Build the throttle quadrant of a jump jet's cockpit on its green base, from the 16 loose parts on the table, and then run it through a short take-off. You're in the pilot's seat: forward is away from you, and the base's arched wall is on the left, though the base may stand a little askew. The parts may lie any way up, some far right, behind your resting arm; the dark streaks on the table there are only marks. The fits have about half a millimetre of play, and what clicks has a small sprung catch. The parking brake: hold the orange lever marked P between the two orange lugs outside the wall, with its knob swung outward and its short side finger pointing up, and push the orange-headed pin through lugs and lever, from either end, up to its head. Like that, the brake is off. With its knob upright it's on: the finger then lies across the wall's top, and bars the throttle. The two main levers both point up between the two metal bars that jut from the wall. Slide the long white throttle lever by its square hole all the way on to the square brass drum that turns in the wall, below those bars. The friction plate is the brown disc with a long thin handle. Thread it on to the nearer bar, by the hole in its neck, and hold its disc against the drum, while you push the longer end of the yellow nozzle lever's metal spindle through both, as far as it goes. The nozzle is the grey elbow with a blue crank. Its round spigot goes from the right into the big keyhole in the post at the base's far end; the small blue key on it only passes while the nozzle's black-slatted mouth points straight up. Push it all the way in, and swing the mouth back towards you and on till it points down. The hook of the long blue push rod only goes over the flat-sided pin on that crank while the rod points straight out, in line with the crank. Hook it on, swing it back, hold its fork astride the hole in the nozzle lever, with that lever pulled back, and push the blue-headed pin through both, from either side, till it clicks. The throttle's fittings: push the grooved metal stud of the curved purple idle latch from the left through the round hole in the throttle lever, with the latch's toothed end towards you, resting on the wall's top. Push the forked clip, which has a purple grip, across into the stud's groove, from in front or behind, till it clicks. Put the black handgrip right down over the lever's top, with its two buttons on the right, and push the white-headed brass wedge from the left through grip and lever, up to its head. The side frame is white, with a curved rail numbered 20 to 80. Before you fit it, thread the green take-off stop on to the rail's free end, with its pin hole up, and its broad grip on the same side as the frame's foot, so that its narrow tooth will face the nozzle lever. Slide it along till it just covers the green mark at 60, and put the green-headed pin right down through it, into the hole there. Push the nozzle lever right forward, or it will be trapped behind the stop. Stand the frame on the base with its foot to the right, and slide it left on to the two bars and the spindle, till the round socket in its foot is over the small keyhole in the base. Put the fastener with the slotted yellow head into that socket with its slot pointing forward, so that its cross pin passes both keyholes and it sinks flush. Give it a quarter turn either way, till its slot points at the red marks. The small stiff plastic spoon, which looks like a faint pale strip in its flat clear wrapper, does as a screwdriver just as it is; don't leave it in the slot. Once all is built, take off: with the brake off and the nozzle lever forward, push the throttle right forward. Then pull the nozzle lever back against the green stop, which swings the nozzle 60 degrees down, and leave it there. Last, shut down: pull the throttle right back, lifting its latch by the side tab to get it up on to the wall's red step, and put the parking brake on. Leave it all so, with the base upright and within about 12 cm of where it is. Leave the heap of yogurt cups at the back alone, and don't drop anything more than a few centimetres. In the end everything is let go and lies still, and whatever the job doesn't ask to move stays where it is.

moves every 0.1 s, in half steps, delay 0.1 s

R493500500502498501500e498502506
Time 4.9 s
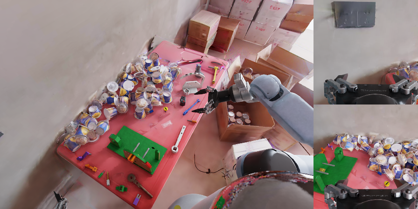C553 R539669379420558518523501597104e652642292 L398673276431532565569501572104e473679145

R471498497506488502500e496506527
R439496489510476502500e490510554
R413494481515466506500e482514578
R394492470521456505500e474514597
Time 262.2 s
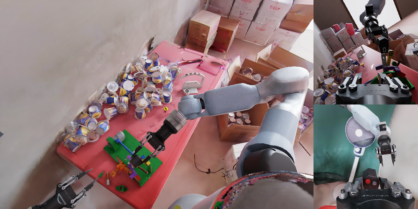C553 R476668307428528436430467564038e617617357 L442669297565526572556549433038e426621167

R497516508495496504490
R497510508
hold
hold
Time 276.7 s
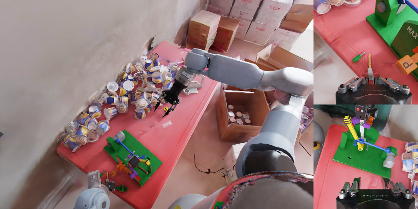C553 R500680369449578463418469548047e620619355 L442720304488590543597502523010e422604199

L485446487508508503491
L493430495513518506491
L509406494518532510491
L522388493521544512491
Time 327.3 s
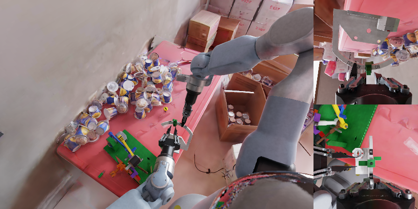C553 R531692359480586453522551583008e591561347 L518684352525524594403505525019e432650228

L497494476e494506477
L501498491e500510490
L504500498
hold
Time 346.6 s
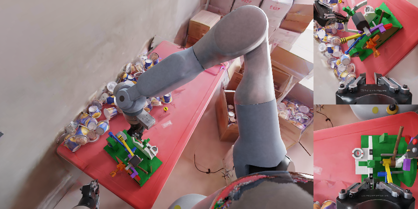C553 R477693340500600502433501426008e548557344 L448669289488576564513565425021e442575162

R488514492
R496504499
hold
hold
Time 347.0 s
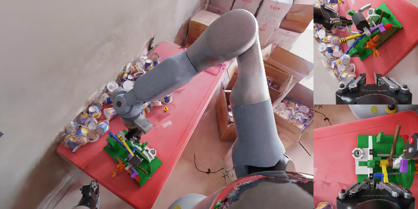C553 R476694339500600502433502426008e544559345 L448669289488576564513565425021e442575162

hold
R493502495
R488504489
R486504485
R487502486
R493502493
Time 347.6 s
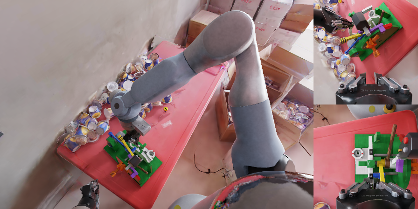C553 R474695336500600502433501426008e543559344 L448669289488576564513565425021e442575162

Re504506508
Re507506507
hold
hold
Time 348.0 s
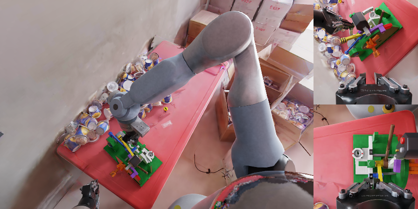C553 R473695336500600502433501426008e542560345 L448669289488576564513565425021e442575162

hold
R498500499499502502493
R496500495
R494500491
R494500491
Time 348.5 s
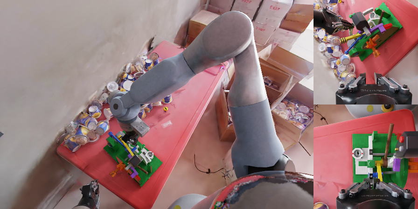C553 R473695335499600502432501426008e542560345 L448669289488576564513565425021e442575162

R496500492
R494502491
R492502490
R492500490501498498493e492508504
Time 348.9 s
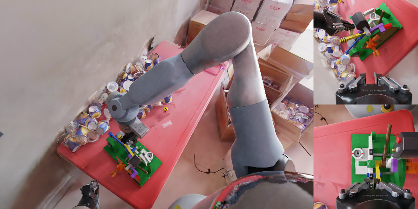C553 R472695335500600502433502426008e541560345 L448669289488576564513565425021e442575162

R500500500
R500500500
hold
hold
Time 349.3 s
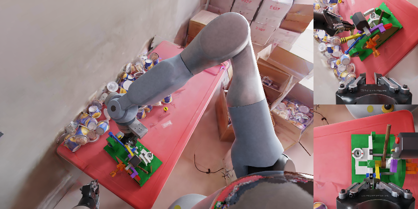C553 R472695334500600502433502426008e541561346 L448669289488576564513565425021e442575162

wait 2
R499500497499502502493
R499500494
R496500492
R494500491
R492498490501498496493
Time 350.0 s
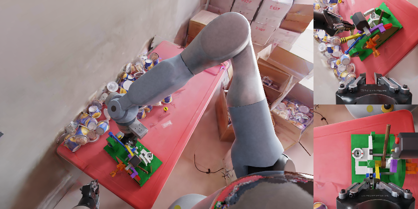C553 R472695334500600503433502426008e541561345 L448669289488576564513565425021e442575162

R500500500500500500493
R500500500500500500493
hold
hold
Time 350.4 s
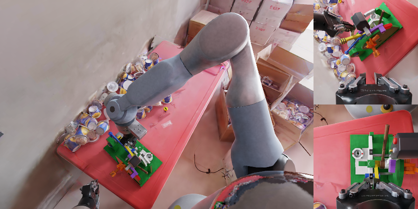C553 R471695334501600503433503426008e540561345 L448669289488576564513565425021e442575162

hold
hold
R502500501499500502493
hold
R499500497
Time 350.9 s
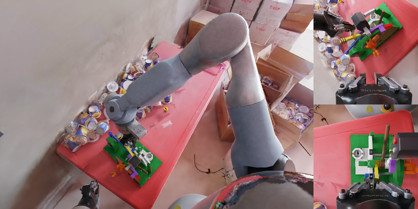C553 R472695334501600502433502426008e540561345 L448669289488576564513565425021e442575162

R496500492
R496500495
R496500492501502498493e496506502
R494500491
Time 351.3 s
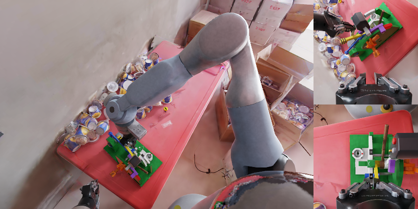C553 R471695333501600503432503426008e540561345 L448669289488576564513565425021e442575162

R493500493
R493500493
R494500491
R496500492
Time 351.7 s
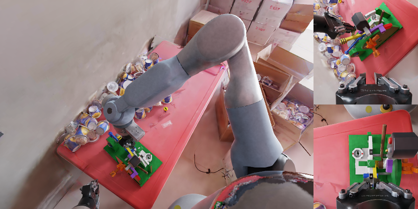C553 R470695332502600504432504426008e539561345 L448669289488576564513565425021e442575162

R495500494
R496500495
R496500495
R496500495
R496500495
R496500495
R496500495
R496500495
R503500499
R507498505
R507498505
R505500503
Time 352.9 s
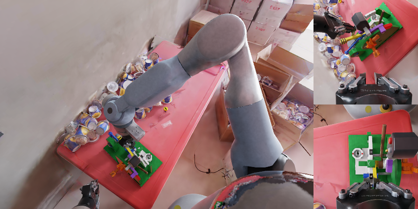C553 R471695333501600503432503427008e539561345 L448669289488576564513565425021e442575162

R503500502
R503498502
R503498502
R503500502
R503500502
R503500502
R503500502
R503498502
R503498502
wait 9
R501500503501500498514
R501500503501500498511
R499500502500500500508
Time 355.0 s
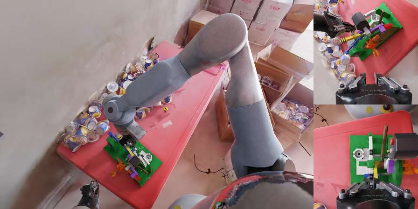C553 R471695333502600503432504426016e540561345 L448669289488576564513565425021e442575162

hold
hold
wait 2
R497482498503502499500
R497462498504502498500
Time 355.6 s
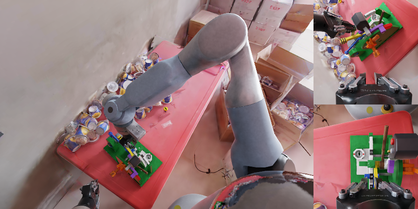C553 R472694333503600503432504427018e540560345 L448669289488576564513565425021e442575162

R496454499
R496458499
R496478499
R496492499e504504505
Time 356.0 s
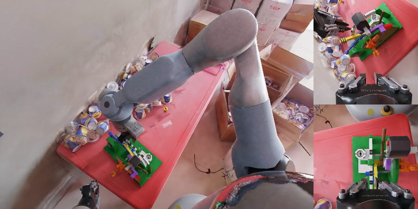C553 R471686333503600505432505427018e542557343 L448669289488576564513565425021e442575162

Re500506507
hold
hold
hold
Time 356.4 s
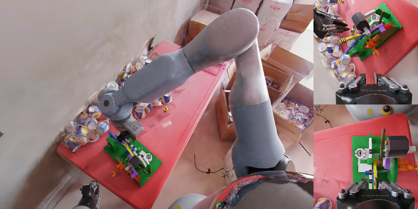C553 R471686333503600505432505427018e543558343 L448669289488576564513565425021e442575162

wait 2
R509494516498512499528
R516486530496524499528
R532480563494540501520
R544480584492550502505
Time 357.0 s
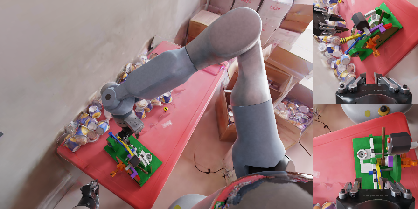C553 R474684339504600501421504439044e549558346 L448669289488576564513565425021e442575162

R556486605491560503500e588522542
R560492614491566503500e592530542
R564500615489568502500
R563504617489566502500
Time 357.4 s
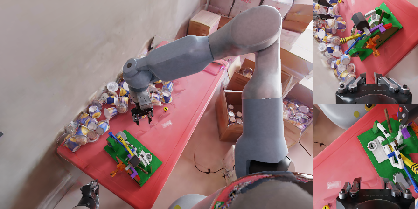C553 R487682361501600492402500480045e565563353 L448669289488576564513565425021e442575162

R563512619489566502500
R563520619489566502500
R563530617491564503500
R561538615491564503500
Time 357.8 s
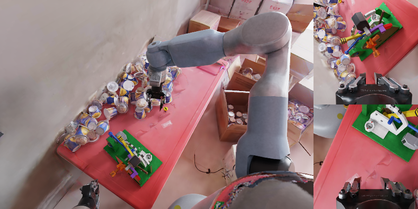C553 R500686385494599485404498527045e576571358 L448669289488576564513565425021e442575162

R560554607489562502500
R557564603490558500500
R546570581493548500500
R534572563496538499500
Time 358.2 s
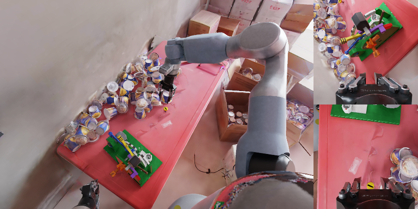C553 R511699404486597482422501563045e580581363 L448669289488576564513565425021e442575162

R519568535497522501500
R511562520497510501500
R502550504
R501544503
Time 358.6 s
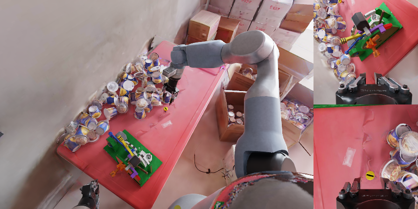C553 R514712409484597481429502571045e578588366 L448669289488576564513565425021e442575162

R497536501
R497530501
R497516501
R497504501
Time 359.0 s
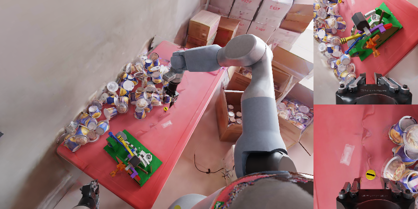C553 R514718409484597481429503571045e576590367 L448669289488576564513565425021e442575162

R494498501
R496498499
hold
hold
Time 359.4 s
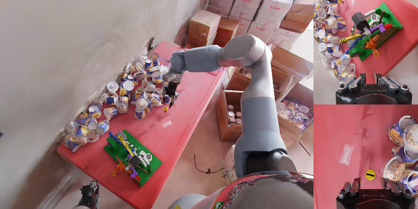C553 R514718409484597481429502571045e576591367 L448669289488576564513565425021e442575162

hold
R498502499
R497506498
R498510496
R498510496
R499508497
R498508496
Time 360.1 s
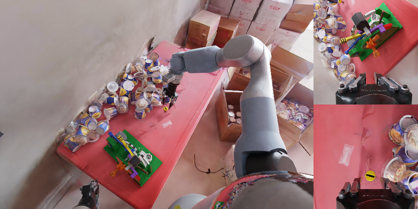C553 R513719409484597481429502571045e575591368 L448669289488576564513565425021e442575162

R497510498
R498510496
R498510496
R498506499
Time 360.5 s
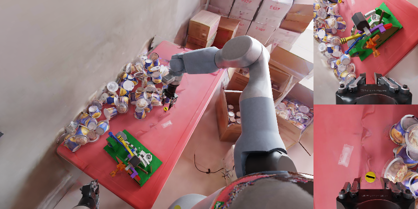C553 R513721409484597481429502571045e575592368 L448669289488576564513565425021e442575162

R499506497502498501500
R498508496
R499510494
R502510497
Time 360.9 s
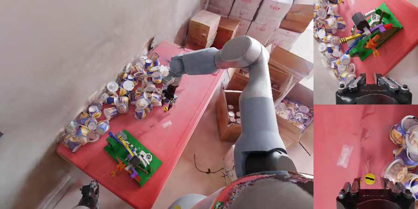C553 R512722408483597482429501570045e574592368 L448669289488576564513565425021e442575162

R501506498501500498460
R500502500500500500460
R501500498498500499466
R503500499498500499475
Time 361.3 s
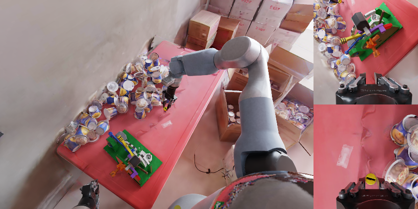C553 R512723408483597482429501570026e574592368 L448669289488576564513565425021e442575162

R502502501500500500475
R500502500500500500475
R500498500
R500494500
R500490500
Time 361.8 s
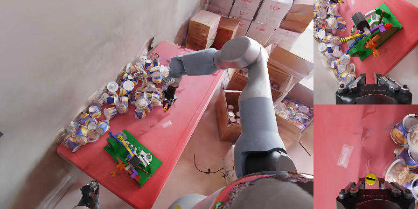C553 R512722408484597482429501570026e574592368 L448669289488576564513565425021e442575162

R502488501
R503494499
R503494499
R506494499
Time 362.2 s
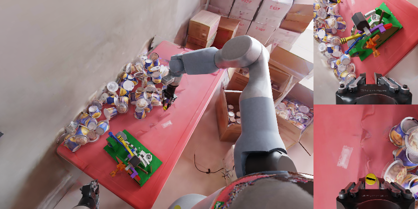C553 R512721408483597482429501570026e575591368 L448669289488576564513565425021e442575162

R504492501
R504492501
R504496501
hold
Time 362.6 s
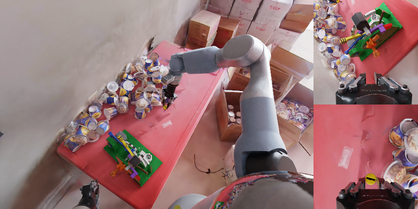C553 R512719408483597482429501570026e575591368 L448669289488576564513565425021e442575162

R506502499
hold
hold
hold
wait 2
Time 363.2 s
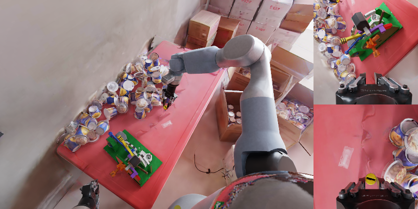C553 R512719408483597482429501570026e576590367 L448669289488576564513565425021e442575162

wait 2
R500478500
R498454499
R489446485
R488450468502496501490
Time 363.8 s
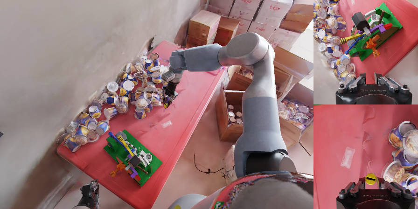C553 R512712407484597482429501571026e578587366 L448669289488576564513565425021e442575162

R480454423500488500490
R471456390500484500490
R464466363499480502490
R462476355499480502490
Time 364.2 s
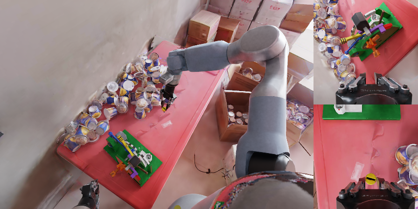C553 R507704388485597481423501564026e583580362 L448669289488576564513565425021e442575162

R463488350498480499490
R463496350499480497490
R459504352500482500490
R459510352500482500490e457488499
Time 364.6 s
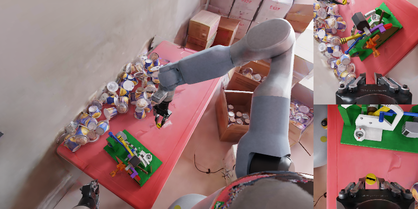C553 R499703360488597481416500554026e580574359 L448669289488576564513565425021e442575162

R463520367498484499490
R463524384498486499490
R470530421498490499490
R472534442498494499490
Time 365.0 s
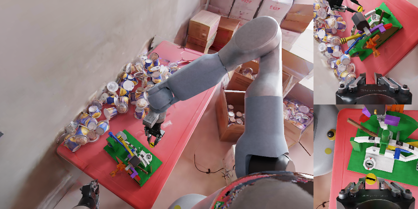C553 R491707337490597479411501546026e570573360 L448669289488576564513565425021e442575162

R479534464
R484528474
R492516487
R496504495
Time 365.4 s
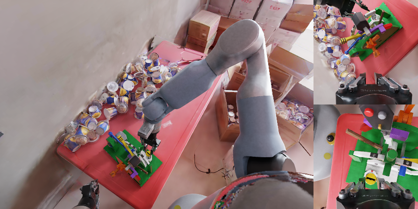C553 R488712332491597479411502546026e562575361 L448669289488576564513565425021e442575162

hold
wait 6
R499508502
R499516502
R500518500498498499490
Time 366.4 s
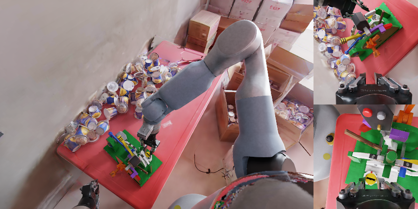C553 R487714332491597479411501546026e561576361 L448669289488576564513565425021e442575162

R500516500
R499510502
hold
hold
